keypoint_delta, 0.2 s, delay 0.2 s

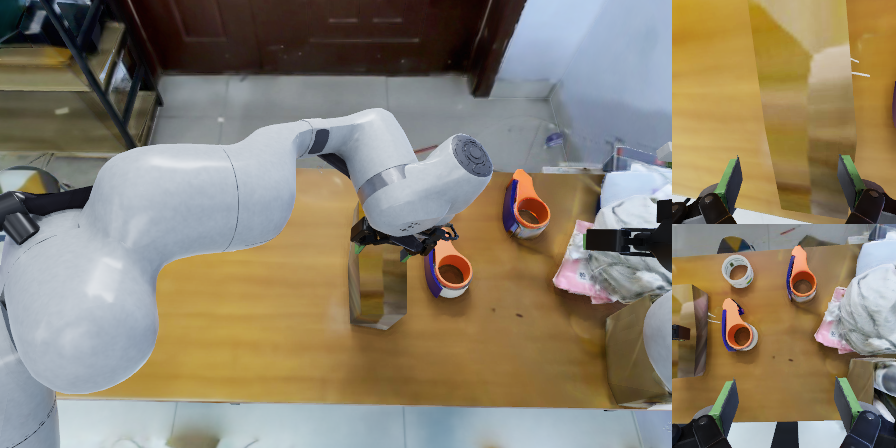R 395 576 279, -3 89 46, 100 5 -3, 87. L 85 816 373, -28 96 4, 96 28 -8, 88. Camera 954, 0 88 47, 100 0 0

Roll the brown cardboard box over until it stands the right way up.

R508492493499502501508498501 L523510510491501499493495497
